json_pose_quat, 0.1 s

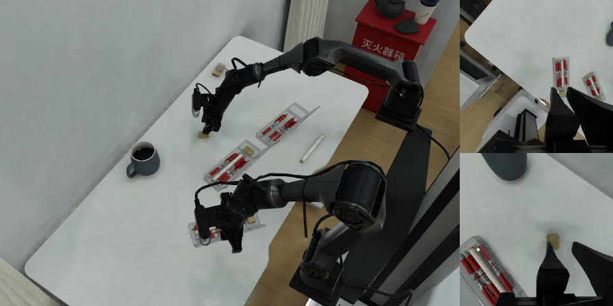R 532 -37 49, 33 25 -91, 61 -80 0, 42. L 233 338 217, 25 3 -97, 67 -72 15, 24. Camera -26 742 1232, 30 -50 -82, -86 -51 0
{"right": {"position": [0.532, -0.037, 0.049], "rotation": [0.067, -0.926, -0.313, -0.201], "gripper": 0.042}, "left": {"position": [0.233, 0.338, 0.217], "rotation": [0.033, 0.920, 0.370, 0.123], "gripper": 0.024}}

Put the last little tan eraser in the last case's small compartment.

{"right": {"position": [0.537, -0.027, 0.024], "rotation": [0.067, -0.927, -0.313, -0.197]}, "left": {"rotation": [0.032, 0.920, 0.370, 0.123]}}
